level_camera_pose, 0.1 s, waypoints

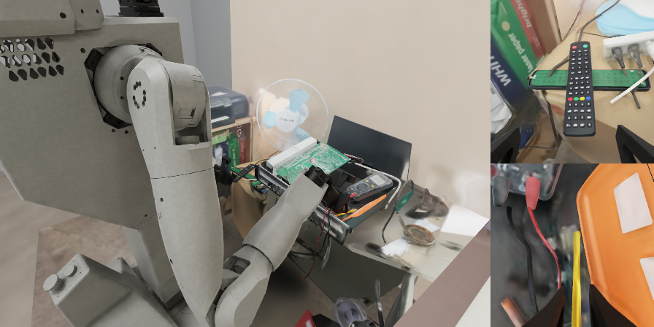R 354 599 638, 66 74 15, 41 -18 -89, 20. L -87 740 1068, 43 41 80, 82 18 -54, 80. Camera 638, 0 54 84, 100 0 0
R589650410566574515541482411020 L478685517543541580582518446080

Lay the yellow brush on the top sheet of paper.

R589651410564576514541482411020 L478685517543540581583519447081
